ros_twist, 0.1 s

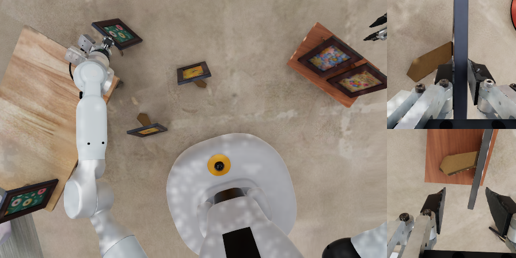R 432 -591 366, -13 17 -98, -71 67 22, 45. L 722 255 197, 51 -11 -85, 47 -80 38, 13. Camera 467 -19 1162, -20 8 -98, -31 -95 -1

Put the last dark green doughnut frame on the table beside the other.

right_twist: {linear: {x: 0.000, y: 0.000, z: 0.000}, angular: {x: 0.00, y: 0.00, z: 0.00}}
right_gripper: {position: 0.046}
left_twist: {linear: {x: -0.087, y: -0.041, z: 0.174}, angular: {x: -0.12, y: -0.43, z: -0.03}}
left_gripper: {position: 0.000}
